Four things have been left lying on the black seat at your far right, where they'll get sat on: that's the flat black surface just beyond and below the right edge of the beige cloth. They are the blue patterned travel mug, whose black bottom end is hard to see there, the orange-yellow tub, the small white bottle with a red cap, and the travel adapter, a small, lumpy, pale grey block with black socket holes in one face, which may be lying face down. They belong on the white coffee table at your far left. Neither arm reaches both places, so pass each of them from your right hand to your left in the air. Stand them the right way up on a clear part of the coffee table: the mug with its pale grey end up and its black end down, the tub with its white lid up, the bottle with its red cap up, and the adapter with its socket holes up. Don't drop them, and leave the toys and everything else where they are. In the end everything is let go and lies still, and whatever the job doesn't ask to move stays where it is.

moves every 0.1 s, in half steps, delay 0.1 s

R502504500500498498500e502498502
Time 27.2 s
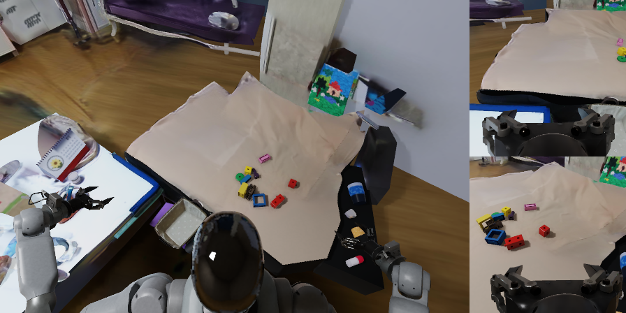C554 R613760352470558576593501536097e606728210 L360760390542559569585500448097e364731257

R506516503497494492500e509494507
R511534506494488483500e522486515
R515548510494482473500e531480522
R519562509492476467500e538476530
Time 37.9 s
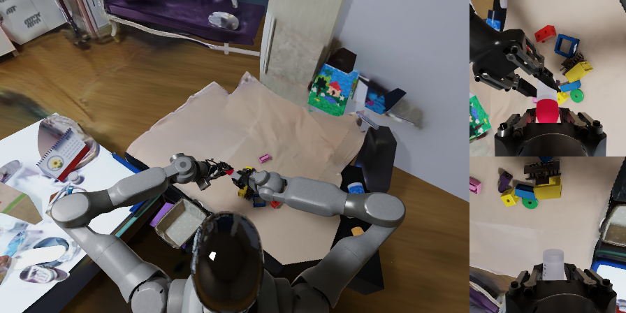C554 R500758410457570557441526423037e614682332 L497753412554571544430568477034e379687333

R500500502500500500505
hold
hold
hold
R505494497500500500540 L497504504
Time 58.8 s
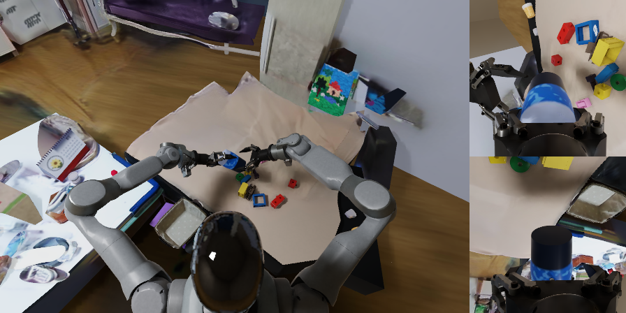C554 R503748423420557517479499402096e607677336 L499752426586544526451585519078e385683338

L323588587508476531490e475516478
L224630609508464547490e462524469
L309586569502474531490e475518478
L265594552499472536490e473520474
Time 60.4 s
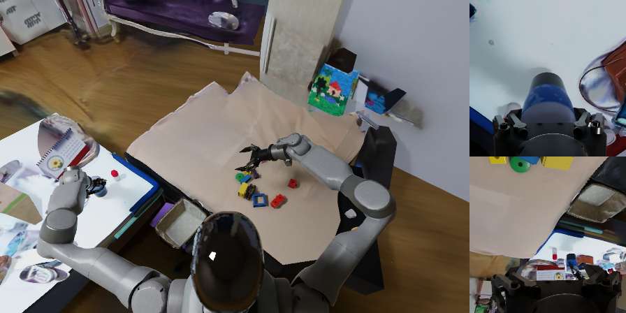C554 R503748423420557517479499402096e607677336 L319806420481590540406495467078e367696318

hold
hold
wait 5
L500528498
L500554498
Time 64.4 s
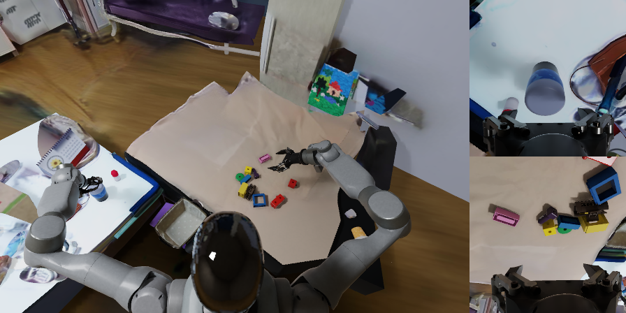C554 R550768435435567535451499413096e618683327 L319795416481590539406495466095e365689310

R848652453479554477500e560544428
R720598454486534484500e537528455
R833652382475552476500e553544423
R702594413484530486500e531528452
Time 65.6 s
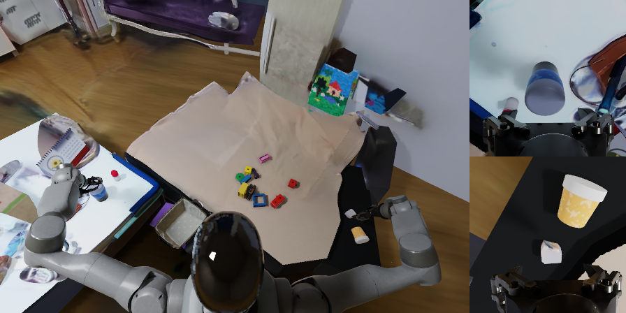C554 R661819390483592535410500456096e635697300 L319795416481590539406495466095e365689310

hold
hold
R494524511500500500479
R489548521500500500479
R487562522498498500484
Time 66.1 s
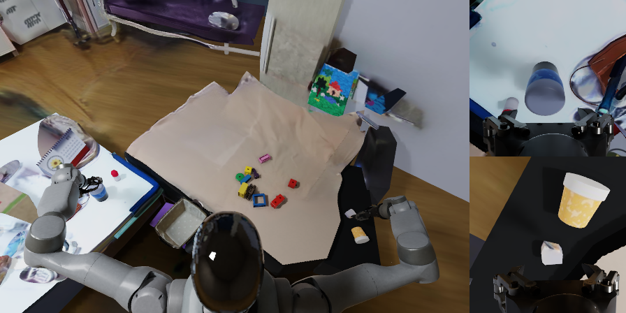C554 R661822391483592536410500457086e634699303 L319795416481590539406495466095e365689310

R488558527500498500495
R493548523
R493538519
R496526516500498498488
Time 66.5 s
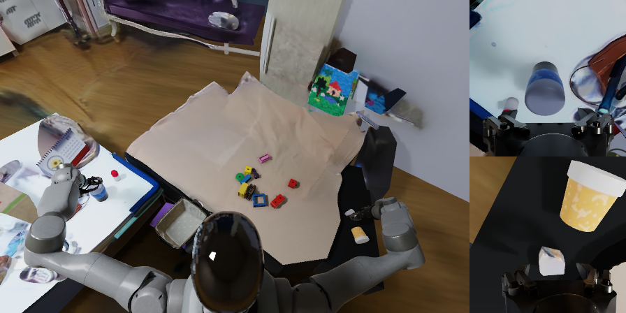C554 R658833395482592535410499456076e631705313 L319795416481590539406495466095e365689310

R496520512500498498488
R499510508500500500460
R499504504500500500460
R500498502500500500460
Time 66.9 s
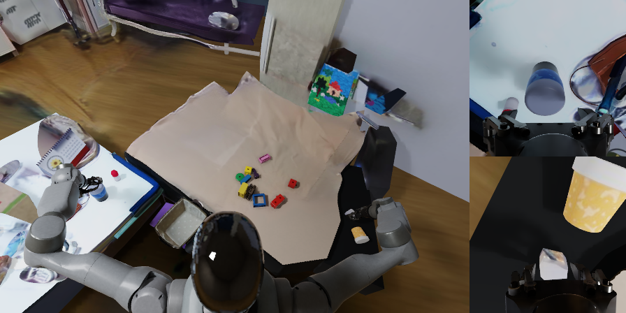C554 R658837397483592535410500456049e630708316 L319795416481590539406495466095e365689310

R498500502500500500460
R498500502500500500460
R498500502500500500460
R498458500
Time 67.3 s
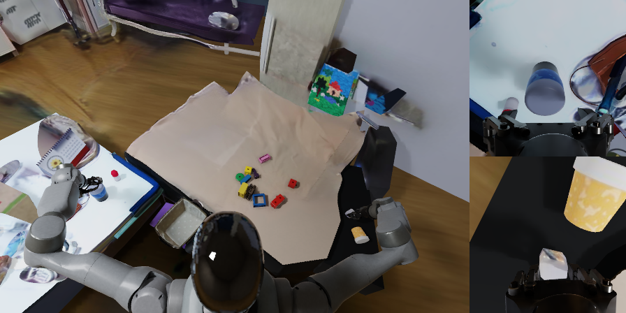C554 R658837397483592535410500456042e630707315 L319795416481590539406495466095e365689310

R498416500
R500396502
R497406492
R497446494
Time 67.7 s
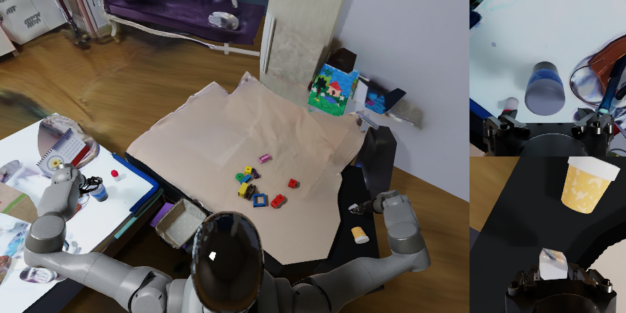C554 R658820398483592535410501456042e632699309 L319795416481590539406495466095e365689310

R499486496
R497506490
R499504496
R501502496
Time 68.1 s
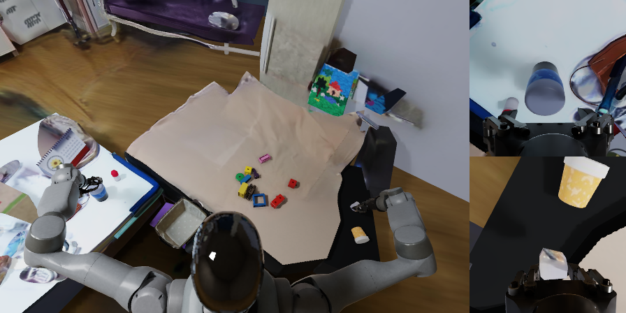C554 R658816398483592535410500456042e633696306 L319795416481590539406495466095e365689310

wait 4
R477490519503496505490e497500506
R413462575516484516490e490498527
R319420643530468532490e476498555
R229374683542452546490e463500580
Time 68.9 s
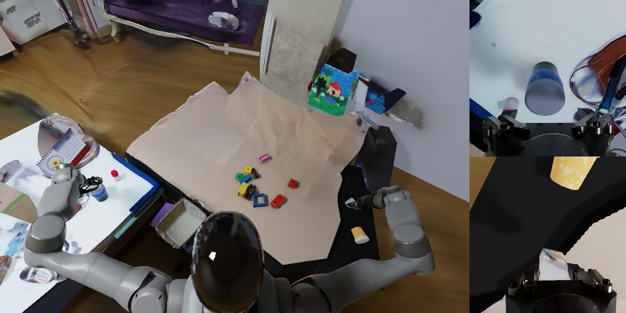C554 R646811406472587540414495450042e632696309 L319795416481590539406495466095e365689310

R316412618528468530490e474500555
R282392603531460537490e465506562
R191342603545444557490e450520582
R261376578533458539490e459512565
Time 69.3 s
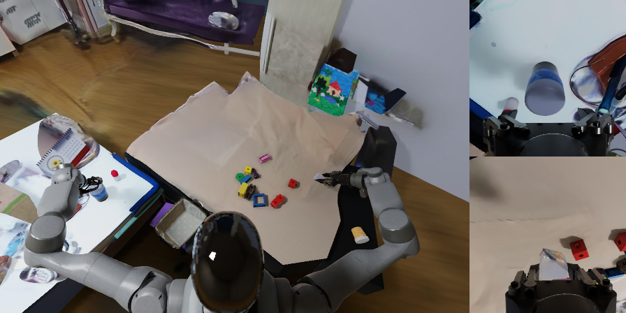C554 R599788432436561546435488425042e626698321 L319795416481590539406495466095e365689310

R266370542533458541490e453518564
R229334515544446561490e441536575
R289376507532460543490e451526560
R328386490529468538490e453526550
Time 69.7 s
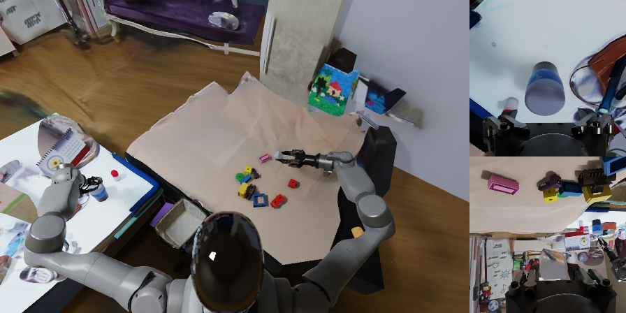C554 R548759440408523531467494406042e616703335 L319795416481590539406495466095e365689310

R336370471534466547490e451534548
R332376463532464545490e442536553
R400424476520480529490e461524533
R465468493509494511490e484510512
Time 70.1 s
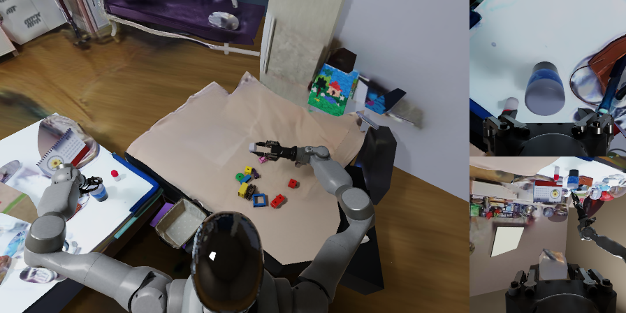C554 R519736434401490511488508401042e607708344 L319795416481590539406495466095e365689310

R492492499
hold
hold
hold
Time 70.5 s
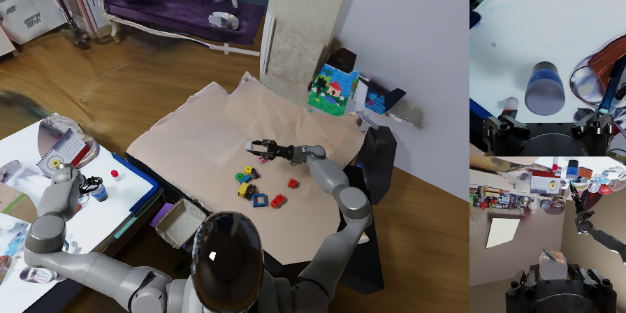C554 R516734434401488509489510401042e606709345 L319795416481590539406495466095e365689310

L521500511501502496500e501498504
L583502540504510482500e508496517
L675502577511518463500e515492534
L759494600513526447500e525492550
L831482600514534431500e533498565
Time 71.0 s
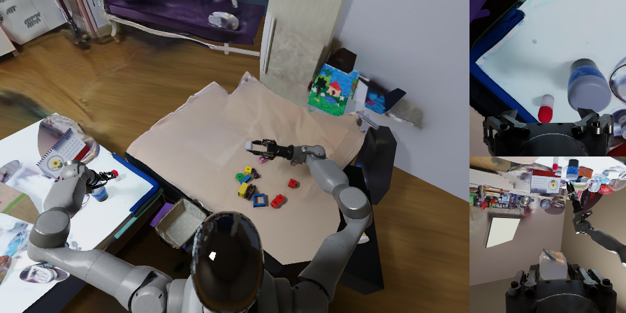C554 R516734434401487509489510401042e606709345 L344795427501589545404514474095e367689315

L714484558508522457500e521500541
L739474541507522450500e526504546
L842440539507528420500e539514566
L759452522503524446500e531508551
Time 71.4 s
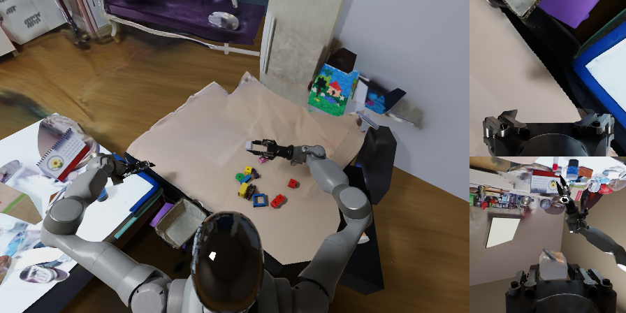C554 R516734434401487509489510401042e606709345 L401789440546575547417555493095e373689325

L750434500502522442500e534516549
L807390486498522413500e546530563
L731422479498522441500e538520550
L690414468496516443500e536526543
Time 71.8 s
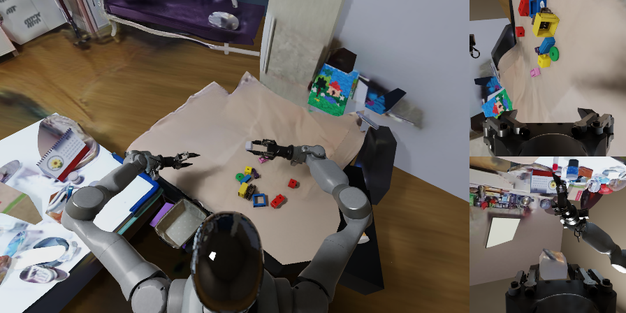C554 R516734434401487509489510401042e606709345 L459772441583541536454589505095e382693338

L707370466491512418500e544538548
L727358447488518414500e557544558
L655380457486512427500e546542545
L595410473487506446500e534534529
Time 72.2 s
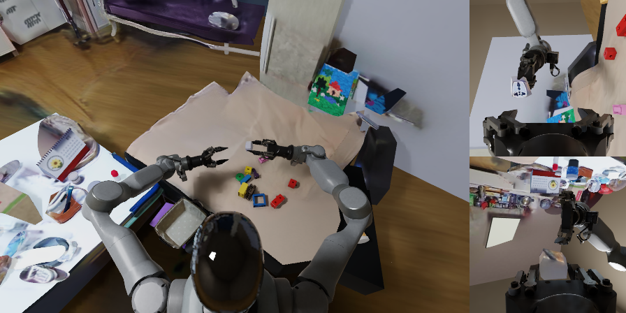C554 R516734434401487509489510401042e606709345 L498747434596494527507600500095e390699347

L551448485490502468500e520520517
L519478495496500487500e507508505
L502494500
L500496502
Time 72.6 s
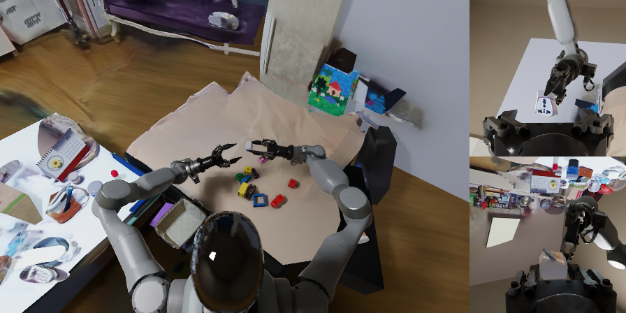C554 R516734434401487509489510401042e606709345 L508738431593476527526596494095e394703351

L500496502
L500496502
L498496502
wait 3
L525492508502500500479
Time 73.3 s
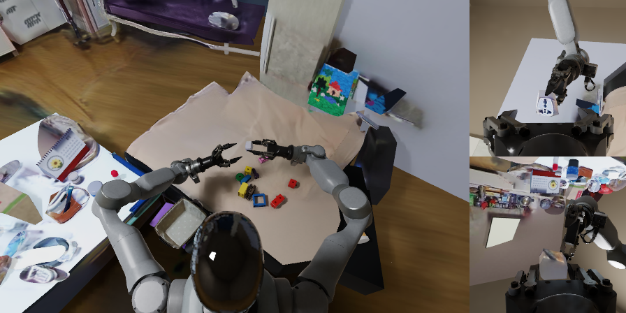C554 R516734434401487509489510401042e606709345 L508738431593476527526596494095e395703351

L549488513502500500479
L557488512500502500485
Re507520495 L529494508
Re507524493 L521496509500500500487
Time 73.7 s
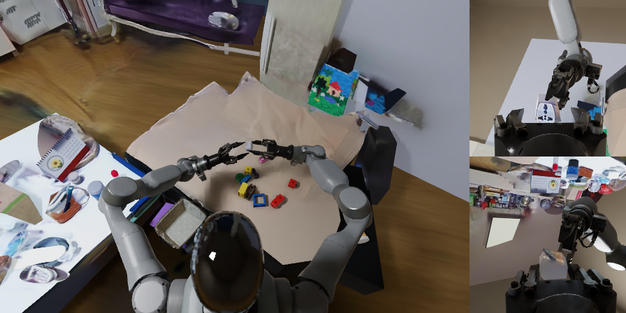C554 R516734434401488509490510401042e606709345 L516735433593476526527596495075e399703354

R502496502 L523496509500500500487
L524496505500500500491
L510498503500500500460
L502500502500500500460
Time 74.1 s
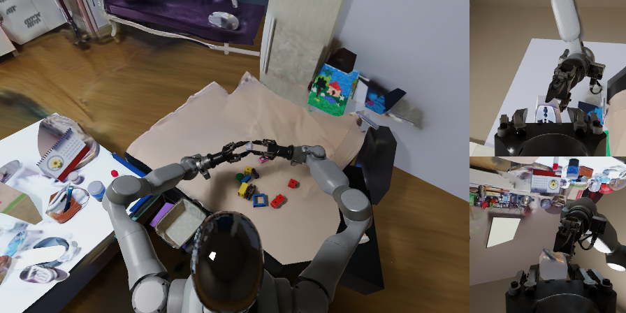C554 R516734434401487510489510401042e607711344 L520735434593475526527596495058e402703356

L500502500500500500460
L500502500500500500460
L502500500500500500460
L502500500500500500460
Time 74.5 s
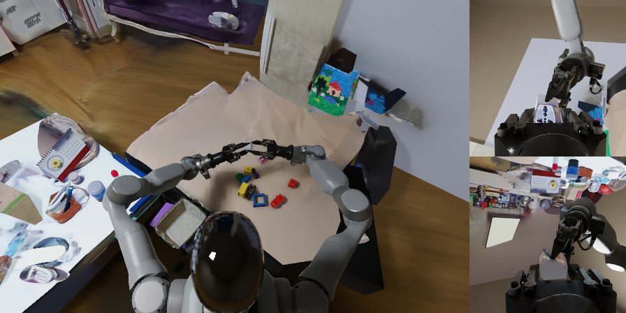C554 R516734434401487509489510401042e607712344 L520735434593475526527596495040e402703356

R502500500500500500515
R502500500500500500515
R502500500500500500513
R500502500500500500505
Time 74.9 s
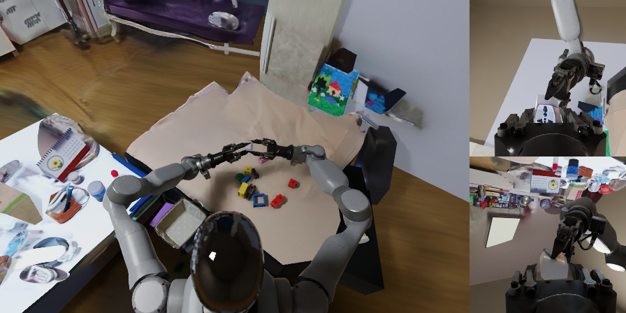C554 R516734434401487509489510401053e607712344 L520735434593475526527596495040e402703356

hold
hold
hold
R508500499500500500540 L492498501
R514502498500500500540 L484498502
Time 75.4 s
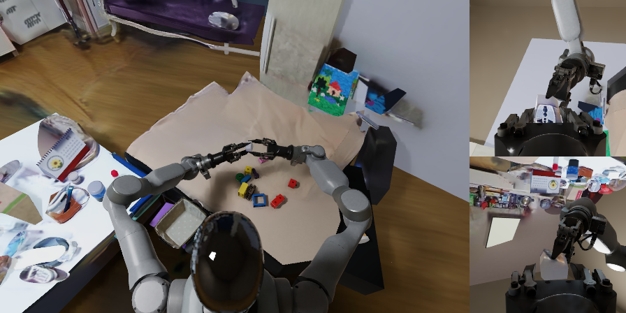C554 R516734434401487509489510401060e607712344 L520735434593475526527596495040e402703356

R518502500500500500531e509518491 L482498502
R514502500500500500512e509520491 L486498500
R514496502 L488498500
R512496500 L488498500
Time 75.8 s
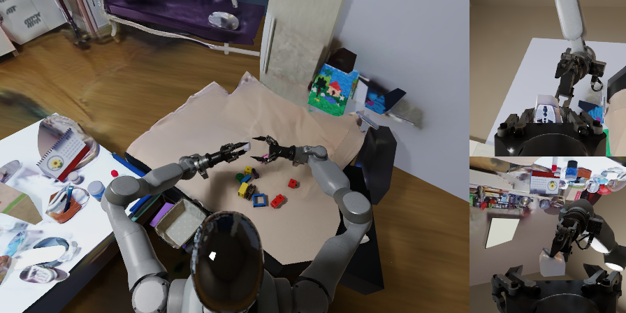C554 R518734433401487509490510401096e608715343 L517734435593475526527596495040e401703355

R512502500 L488498500
R512502500 L488498500
R508502501 L492500501
L496500499
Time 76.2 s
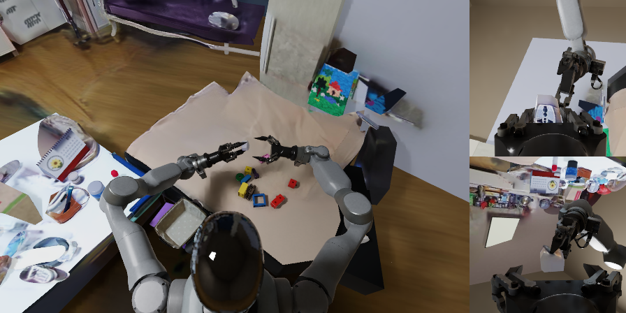C554 R520734433401487509490510401096e609715342 L515734435593475526527596495040e400703354

hold
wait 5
L496508499501500504490e496498497
L486532500504500515490e491496493
L467564502506500529490e482494487
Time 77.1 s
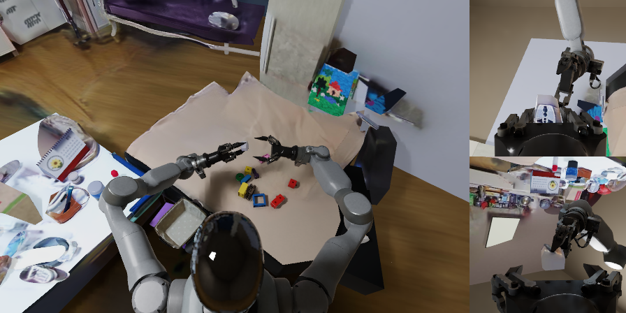C554 R521735433401487509490510401096e609715342 L515736434594478526524597495040e399703354

L443596506510500544490e472492482
L414622512513498554490e465492475
L380648518511496564490e462492470
L341664523512494572490e458490466
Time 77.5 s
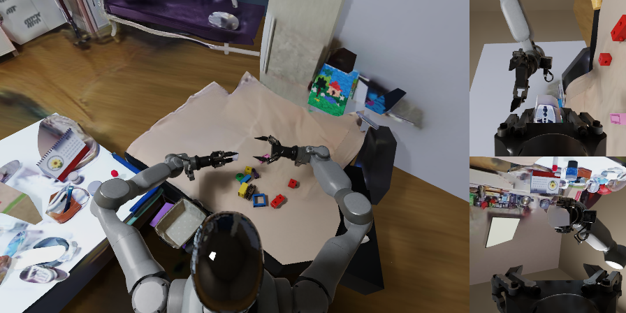C554 R521735433401487509490510401096e609715342 L502758434597509524490599502040e393701349

L301670525511492580490e455490461
L264666526509490584490e453492457
L231652519507488584490e456494456
L208630510505486581490e458494456
